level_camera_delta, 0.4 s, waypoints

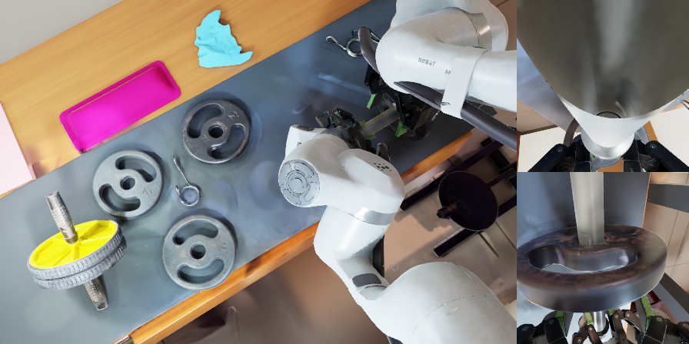R 250 902 348, -1 95 -32, 53 -27 -81, 75. L 211 940 332, 45 75 48, -54 -20 81, 28. Camera 1005, 0 97 26, 100 0 0

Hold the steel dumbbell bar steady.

R488530499501501502501 L500500500499500500472
